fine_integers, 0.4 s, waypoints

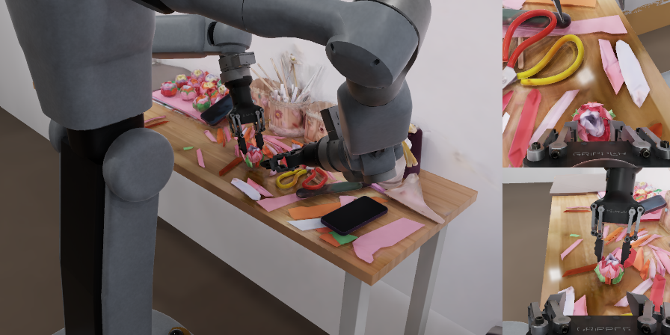R 294 -187 86, 10 89 -45, 99 -12 0, 69. L 339 -74 34, -17 -47 -87, -93 36 -1, 35. Camera -479 -906 662, 61 62 -49, 72 -70 0
29397,-18739,8583,-16531,-14641,-10114,6948,33867,-7381,3400,15216,-22139,4122,3483

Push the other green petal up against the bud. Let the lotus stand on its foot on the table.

29413,-19479,8601,-16559,-14632,-10132,6990,34046,-7387,2538,15163,-22467,3801,3180
